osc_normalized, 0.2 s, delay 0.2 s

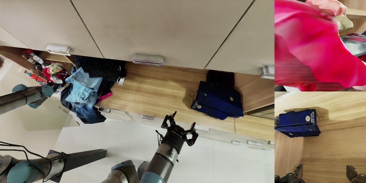R 438 -449 303, 87 -35 -35, 37 93 0, 87. L 639 472 112, 95 -28 -16, -28 -96 1, 60. Camera 306 -318 876, 35 19 -92, 22 -97 -12

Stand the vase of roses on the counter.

[0.000, 0.000, 0.000, 0.000, 0.000, 0.000, -0.99, -0.048, 0.006, 0.047, 0.000, 0.000, 0.011, 0.19]
